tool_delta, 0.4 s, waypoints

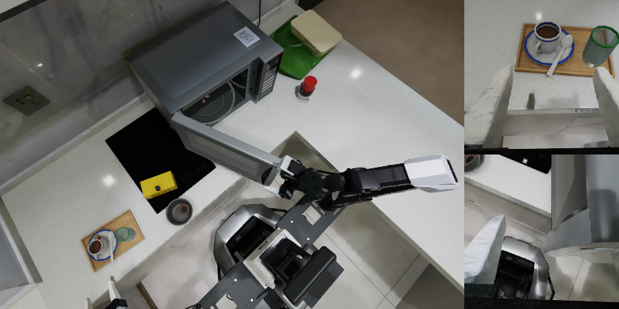R 129 683 184, -71 59 38, 47 1 88, 90. L -396 772 -163, -56 37 74, 80 -1 60, 69. Camera 926, 0 94 34, 100 0 0

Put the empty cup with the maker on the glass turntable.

R477538465500501501501 L500500500500500500501
